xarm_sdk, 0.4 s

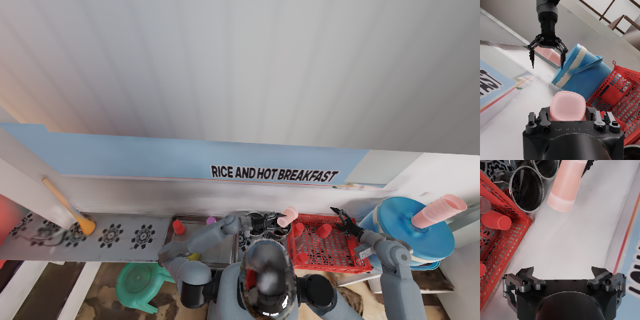R 328 -409 432, 76 29 -58, 45 41 79, 100. L 322 -181 351, 13 -99 -3, -59 -5 -81, 59. Camera -77 78 1312, 65 0 -76, 3 -100 3
right.set_servo_cartesian([328.2, -408.5, 431.6, 126.2, 10.4, 118.3])
right.set_gripper_position(839)
left.set_servo_cartesian([321.5, -180.9, 351.3, -91.8, -36.0, -171.6])
left.set_gripper_position(489)

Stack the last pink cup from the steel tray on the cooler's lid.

right.set_servo_cartesian([337.8, -373.8, 402.6, 123.8, -0.1, 121.8])
right.set_gripper_position(850)
left.set_servo_cartesian([319.5, -233.1, 365.9, -89.6, -27.9, -174.9])
left.set_gripper_position(144)
